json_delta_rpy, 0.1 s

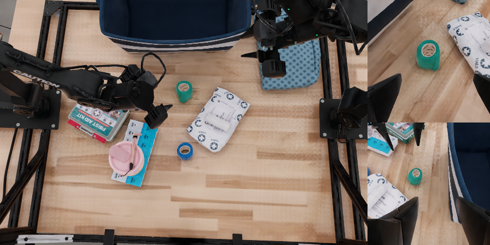R 99 -130 270, 9 67 -73, 97 10 21, 41. L 23 81 117, 36 -62 -70, -83 -55 7, 80. Camera -299 5 1002, 27 1 -96, 4 -100 0

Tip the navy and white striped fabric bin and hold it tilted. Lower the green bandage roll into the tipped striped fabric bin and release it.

{"right": {"position": {"x": 2.1, "y": 0.8, "z": 0.8}, "rotation": {"roll": -0.8, "pitch": -0.6, "yaw": 0.1}, "grip": 0.50}, "left": {"position": {"x": 0.8, "y": -1.6, "z": -1.9}, "rotation": {"roll": 0.6, "pitch": 0.2, "yaw": 0.7}}}
